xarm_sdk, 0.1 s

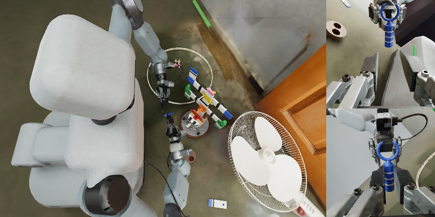R 201 174 293, -20 97 16, 71 25 -65, 13. L 180 234 291, 8 -95 -30, -70 -27 66, 29. Camera 159 -190 1290, 1 38 -93, 100 -3 0
right.set_servo_cartesian([201.3, 173.9, 292.9, -76.5, -47.7, 1.5])
right.set_gripper_position(110)
left.set_servo_cartesian([179.8, 234.3, 290.5, 114.2, -43.8, -12.3])
left.set_gripper_position(242)

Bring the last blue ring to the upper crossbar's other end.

right.set_servo_cartesian([201.4, 173.7, 292.9, -76.5, -47.7, 1.5])
right.set_gripper_position(0)
left.set_servo_cartesian([179.9, 214.7, 285.6, 113.7, -43.9, -12.3])
left.set_gripper_position(252)
